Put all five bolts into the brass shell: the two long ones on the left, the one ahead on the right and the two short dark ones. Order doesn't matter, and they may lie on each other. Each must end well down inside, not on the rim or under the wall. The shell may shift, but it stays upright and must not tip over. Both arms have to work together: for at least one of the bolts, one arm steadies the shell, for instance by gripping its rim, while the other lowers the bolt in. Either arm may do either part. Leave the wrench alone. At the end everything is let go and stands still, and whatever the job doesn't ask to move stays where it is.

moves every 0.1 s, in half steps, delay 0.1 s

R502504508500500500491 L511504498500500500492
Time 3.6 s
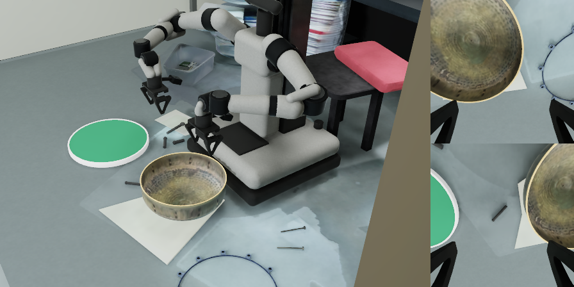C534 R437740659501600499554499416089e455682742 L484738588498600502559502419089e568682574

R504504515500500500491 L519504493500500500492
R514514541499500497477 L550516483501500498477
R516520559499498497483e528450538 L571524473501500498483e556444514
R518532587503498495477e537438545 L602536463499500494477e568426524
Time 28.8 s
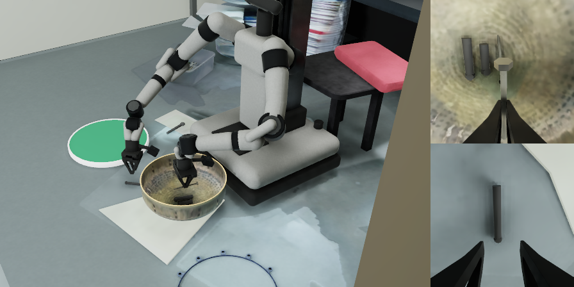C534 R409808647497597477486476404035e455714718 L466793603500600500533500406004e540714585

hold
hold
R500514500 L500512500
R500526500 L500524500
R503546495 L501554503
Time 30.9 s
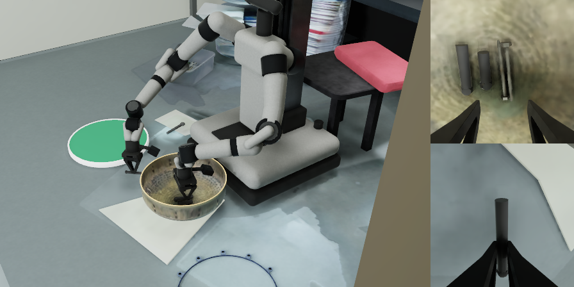C534 R410803643499597476489477403010e454711718 L466801604500600502532502405050e539719589

R491350506508490506491 L520384439
R498354506509488504491 L529410418
R502354504509488501491 L537434406
R506352502509486501491 L540472409
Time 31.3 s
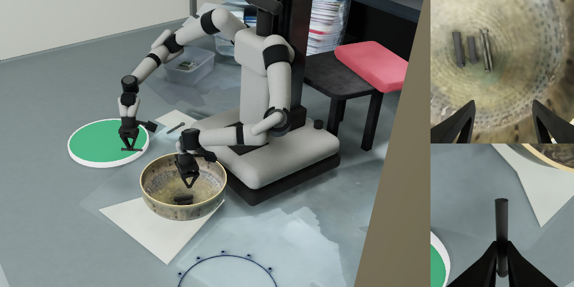C534 R410774643499598481497481402010e451696725 L469780593499600501532501405055e544706580

R511350498509484504490e495434514 L539494410
R517360492509484504490e498442506 L532512428
R521370490509486501490 L532524449
R531396487509488501490 L522522471
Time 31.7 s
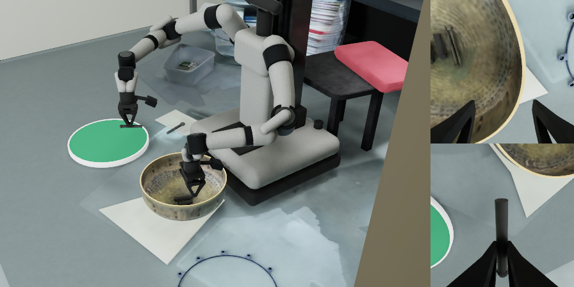C534 R412746641500599486508486401010e450683727 L474777576499600500532500405055e548703578

R537418481506490502490 L514516483e503494499
R551468474504490501490 L506506494e499482497
R556506470506492502490e501482484 L501498496
R582552461508488498490e497500472 L499496490
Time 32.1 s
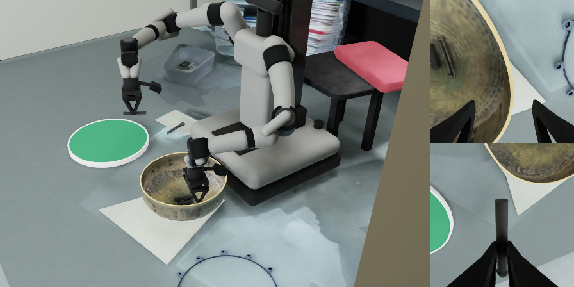C534 R419733637500599490514490401010e450677725 L477781575501600501531501405055e548704578

R593564447506486502490 L500498493
R602572438504484501490 L502502497
R607580437506484499490 L502502497e498476496
R607592442507486497490 Le498472496
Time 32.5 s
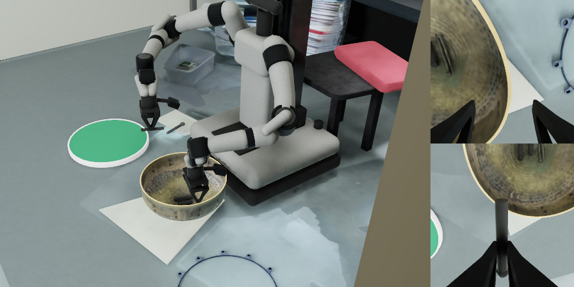C534 R436747628499600495523496403010e449681718 L477780574500600501532501405055e548703578

R607592442506486499490e503550432 L500496493
R590586449503490499490e505544436 L498496492
R573582455503492499490
R548568468 L503502502
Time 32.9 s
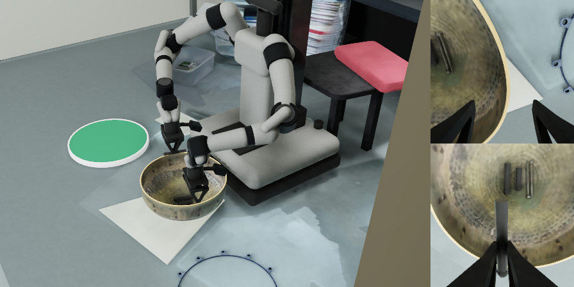C534 R456766618500600500532500405010e449691706 L477780573500600501532501405055e548700578

R535564480 Le494480498
R523546491 Le494478498
R509532497 L498496496
R501512498 L498498496
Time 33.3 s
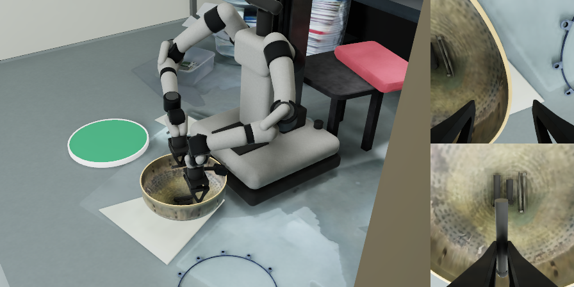C534 R461777615501600500532500405010e451698701 L477780574500600501531501405055e548698577

R503504499
hold
hold
hold
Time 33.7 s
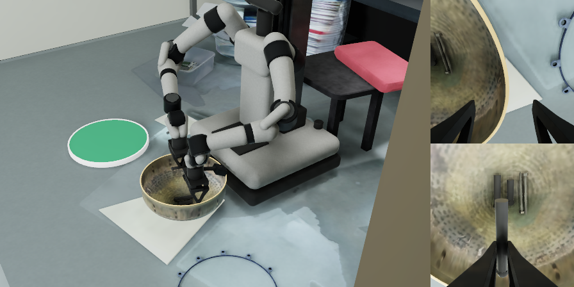C534 R461778615500600500532500405010e451699701 L477780573500600500532500405055e547698577

hold
hold
hold
L501514498
L502526497
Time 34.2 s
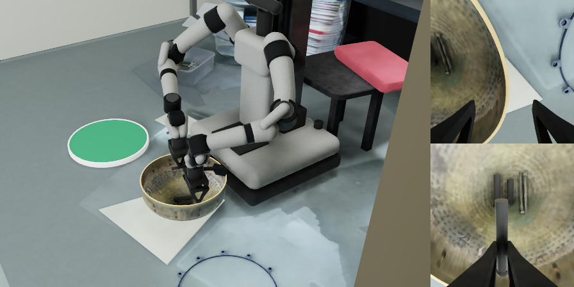C534 R461778614500600500532500405010e451699701 L477780573500600500532500405055e547698577

L504546501
L500556507
L497546512503500499460e487520508
L498530513503500499460e489506505
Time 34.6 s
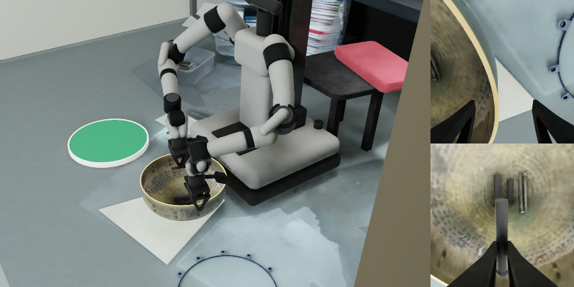C534 R461778614500600500532500405010e451699701 L478788571501600499533499405049e547702578

L494508506502502501460
L490496501501500503479
L495498497497500501495
hold
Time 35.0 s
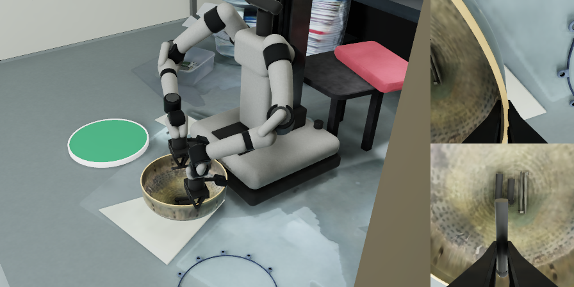C534 R461778614500600500532500405010e451699701 L477791573500600501533501406005e546703579

R498512499
R500526500
R498560499
R498588503
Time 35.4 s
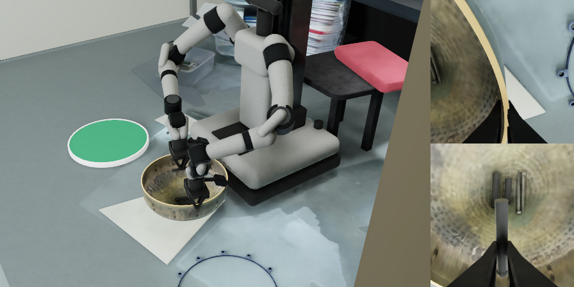C534 R461780613500600499532499405010e452701700 L477791572500600500533500406005e546703579

R504608505
R508608503 Le496486499
R504594501 Le494484498
R506582502
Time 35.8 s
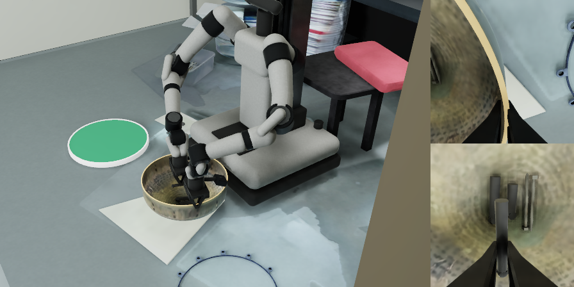C534 R461800613500600499531500405010e456710695 L477791572500600500532500405005e545702579

R504564501
R503554502
R502534501
R499522502
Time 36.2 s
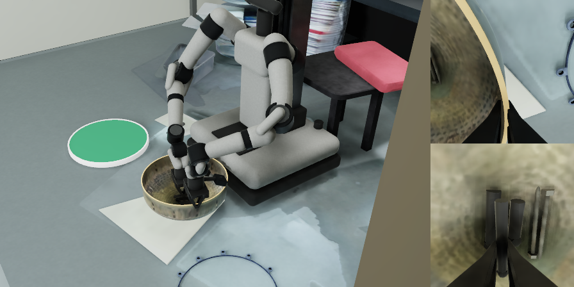C534 R462812614500600500532500405010e460716692 L477791572500600500532500405005e545701579

R497510501502498501514
R494506501502498501513
R496490502500500500511
R495478504 Le496488499
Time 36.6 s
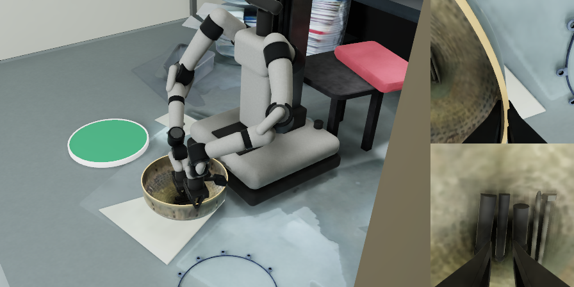C534 R463814613500600500533500406021e460716691 L477791572500600500532500405005e545701579

R495444504502500501518 L500498500502500501536e496486499
R489418509504500501518 L502498501502500501536
R486388510503500502511 L500490500500500500528
R483374510 L504484501501500498508
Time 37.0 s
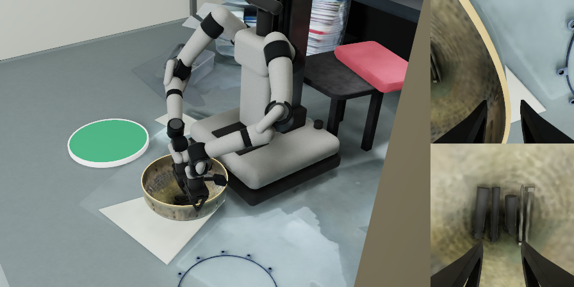C534 R464801612502600498533498406038e457711694 L477790572500600500532500405035e544699579

R482380512 L500456500
R483394510 L501434498
R485418512 L503426495
R486432510 L503428495
